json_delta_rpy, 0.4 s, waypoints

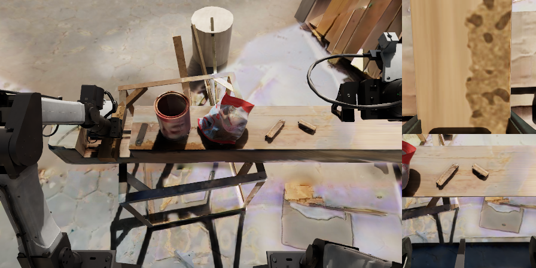R 272 -341 318, 46 -1 -89, 0 -100 1, 98. L 433 298 -49, 33 0 -95, -2 -100 0, 56. Camera -10 -30 703, 50 1 -87, 0 -100 -1

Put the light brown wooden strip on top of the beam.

{"right": {"position": {"x": -0.1, "y": 0.1, "z": 0.0}}, "left": {"position": {"x": -2.3, "y": 16.9, "z": 74.2}, "rotation": {"roll": -0.1, "pitch": 0.7, "yaw": 0.1}, "grip": 0.15}}
